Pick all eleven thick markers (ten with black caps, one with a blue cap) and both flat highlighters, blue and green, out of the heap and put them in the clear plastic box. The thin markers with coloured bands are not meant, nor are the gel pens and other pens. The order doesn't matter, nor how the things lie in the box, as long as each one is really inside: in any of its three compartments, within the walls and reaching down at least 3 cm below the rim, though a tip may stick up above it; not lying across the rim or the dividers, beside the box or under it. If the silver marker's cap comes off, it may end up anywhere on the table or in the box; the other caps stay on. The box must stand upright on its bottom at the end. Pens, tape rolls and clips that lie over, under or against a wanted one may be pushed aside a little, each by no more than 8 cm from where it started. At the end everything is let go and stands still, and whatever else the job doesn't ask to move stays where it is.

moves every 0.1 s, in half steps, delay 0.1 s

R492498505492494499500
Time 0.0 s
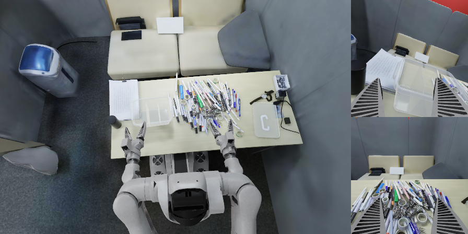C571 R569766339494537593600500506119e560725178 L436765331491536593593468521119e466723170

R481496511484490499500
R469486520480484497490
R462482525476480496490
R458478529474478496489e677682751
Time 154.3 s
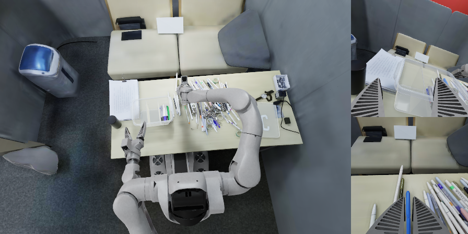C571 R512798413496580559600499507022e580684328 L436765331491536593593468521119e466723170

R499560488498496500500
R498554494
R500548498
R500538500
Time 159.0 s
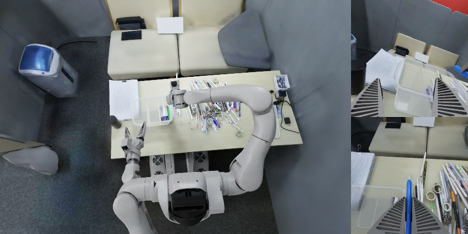C571 R491764375486590542598506521011e583662324 L436765331491536593593468521119e466723170

R462504439490496499500
R463528455488498499500
R464552465486500499500
R470554474488500497500
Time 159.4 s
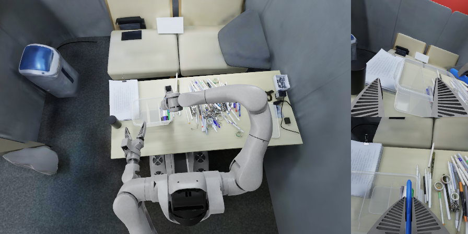C571 R484768366486593535598507521011e577663326 L436765331491536593593468521119e466723170

R475562482488500497500
R480572493488502499500
R488552495492502499500
R494548498492500497500e487546507
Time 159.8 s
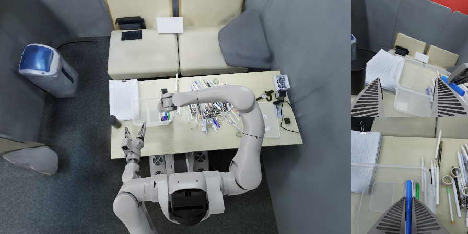C571 R480779364487595529598507520011e571671328 L436765331491536593593468521119e466723170

R494554504492500497500e485554507
R496556504492500499500
R496548504492500499500
R496528504496500500513
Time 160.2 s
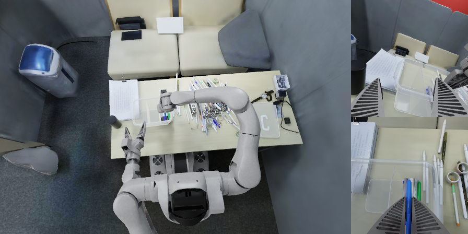C571 R479787365488596524598508519011e569677329 L436765331491536593593468521119e466723170

R500516500498500500513
R502508498500500500508
R502506500
R502506500
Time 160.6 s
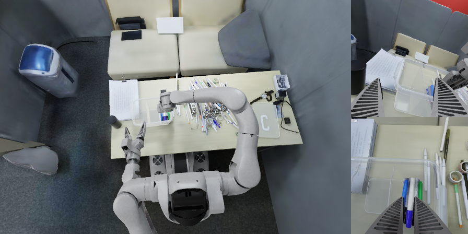C571 R478788364488597523598508520022e568679329 L436765331491536593593468521119e466723170

R502506502
R504472498504500500500
R504436494510500501500
R508398495516500503500
